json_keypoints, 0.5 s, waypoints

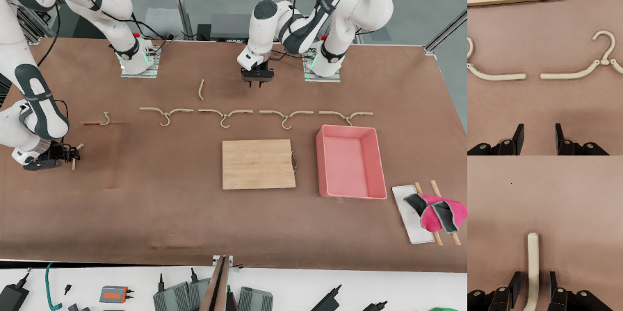R 556 -736 14, 0 0 -100, 18 -98 0, 38. L 228 122 151, 0 0 -100, -3 -100 0, 41. Camera 839 27 932, -32 0 -95, -1 100 0
{"right": {"points": [556.0, -735.4, 134.1, 550.7, -707.2, 14.0, 561.1, -764.2, 14.1]}, "left": {"points": [227.6, 121.9, 271.3, 226.6, 91.2, 151.3, 228.6, 152.4, 151.3]}}

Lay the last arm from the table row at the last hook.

{"right": {"points": [554.3, -735.0, 138.9, 552.5, -725.4, 18.9, 556.1, -745.0, 18.9]}, "left": {"points": [227.4, 121.9, 271.4, 226.5, 91.2, 151.4, 228.6, 152.9, 151.4]}}
